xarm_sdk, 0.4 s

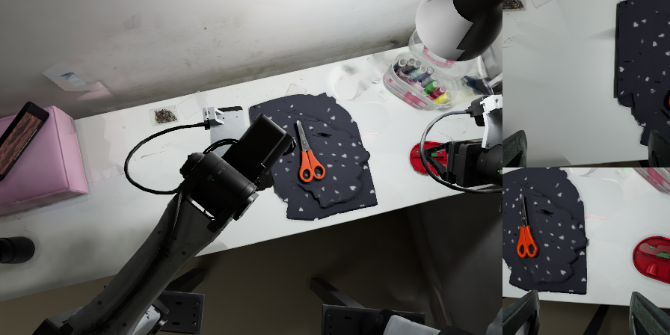R 336 -278 214, 32 38 -87, 24 -92 -31, 60. L 287 83 197, 30 8 -95, 22 -98 -1, 80. Camera 175 37 910, 15 1 -99, 8 -100 0
right.set_servo_cartesian([335.8, -278.0, 214.3, -160.3, -22.9, 6.6])
right.set_gripper_position(520)
left.set_servo_cartesian([286.6, 82.9, 197.4, -179.1, -18.3, 12.3])
left.set_gripper_position(695)

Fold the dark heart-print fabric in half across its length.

right.set_gripper_position(518)
left.set_servo_cartesian([284.7, 87.4, 203.7, -179.5, -19.0, 12.5])
